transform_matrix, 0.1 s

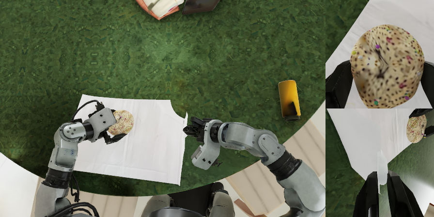R 275 34 123, 4 67 -74, 15 73 67, 8. L 268 245 55, 39 -55 -74, -81 -59 0, 70. Camera 181 13 849, 19 13 -97, 18 -98 -10
right matrix: -0.988 0.147 0.040 0.275 0.135 0.727 0.674 0.034 0.070 0.671 -0.738 0.123; gripper: 0.008
left matrix: 0.433 -0.811 0.394 0.268 -0.599 -0.586 -0.546 0.245 0.674 0.001 -0.739 0.055; gripper: 0.070

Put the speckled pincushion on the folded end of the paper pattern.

right gripper: 0.000
left matrix: 0.436 -0.811 0.390 0.268 -0.600 -0.585 -0.545 0.246 0.671 0.003 -0.742 0.027; gripper: 0.030
